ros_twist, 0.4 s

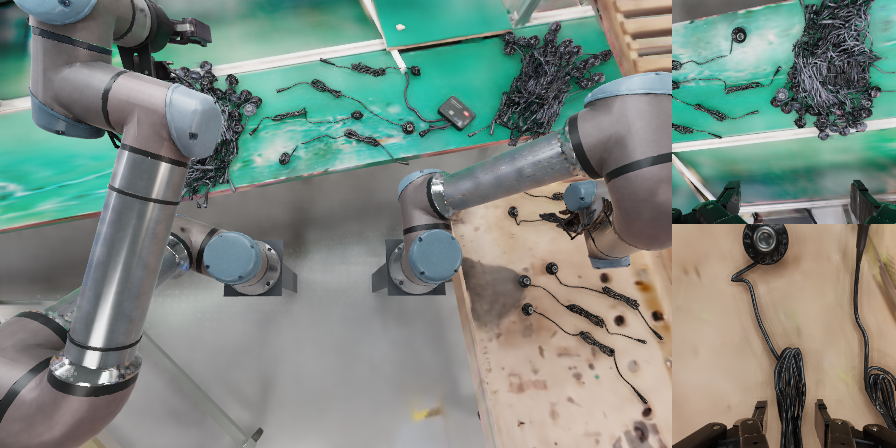R 163 -742 -91, 0 0 -100, 94 -34 0, 41. L 373 287 443, 53 -1 -85, -1 100 -2, 88. Camera -108 0 986, 23 -1 -97, -1 -100 0

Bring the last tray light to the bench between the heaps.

right_twist: {linear: {x: 0.092, y: -0.114, z: 0.129}, angular: {x: 0.01, y: 0.00, z: 0.45}}
right_gripper: {position: 0.046}
left_twist: {linear: {x: 0.000, y: 0.000, z: 0.000}, angular: {x: 0.00, y: 0.00, z: 0.00}}
left_gripper: {position: 0.088}
